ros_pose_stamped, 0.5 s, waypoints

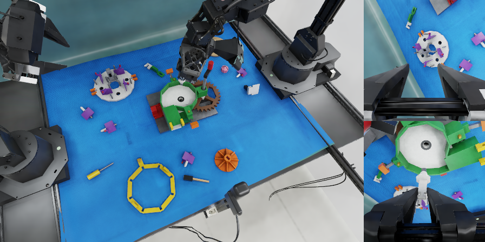R 34 -31 180, 16 22 -96, -87 49 -3, 11. L 88 243 298, 22 -54 -81, -72 47 -51, 40. Camera -331 135 646, 42 -20 -89, -39 -92 2
right_pose: {position: {x: 0.0337, y: -0.0314, z: 0.1801}, orientation: {x: -0.502, y: 0.854, z: 0.056, w: 0.127}}
right_gripper: {position: 0.0109}
left_pose: {position: {x: 0.0880, y: 0.2427, z: 0.2984}, orientation: {x: 0.412, y: -0.857, z: 0.307, w: 0.020}}
left_gripper: {position: 0.0398}

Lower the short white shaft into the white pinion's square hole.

right_pose: {position: {x: 0.0317, y: -0.0314, z: 0.1272}, orientation: {x: -0.510, y: 0.849, z: 0.050, w: 0.130}}
right_gripper: {position: 0.0000}
left_pose: {position: {x: 0.0880, y: 0.2426, z: 0.2986}, orientation: {x: 0.412, y: -0.858, z: 0.307, w: 0.020}}
left_gripper: {position: 0.0405}
